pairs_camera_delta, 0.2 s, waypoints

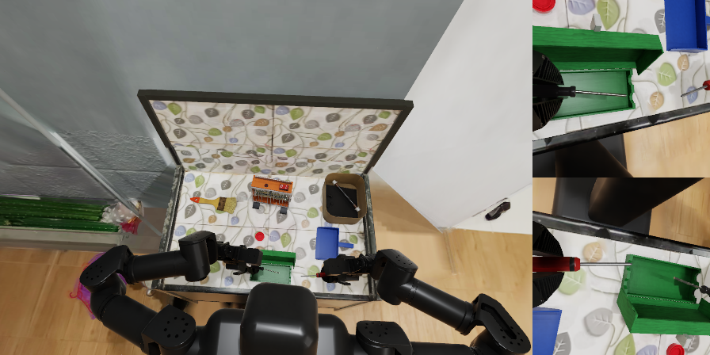R 219 356 1123, -45 41 79, -7 -90 43, 16. L -41 335 1146, 49 46 74, -20 89 -42, 13. Camera 1262, 0 -44 -90

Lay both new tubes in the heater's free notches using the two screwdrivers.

R: position x=+0 y=+9 z=+1 rotation rx=-1.2 ry=-0.5 rz=-0.3 grip=-16 | L: position x=+12 y=+29 z=+33 rotation rx=-1.3 ry=+0.1 rz=+0.4 grip=-13
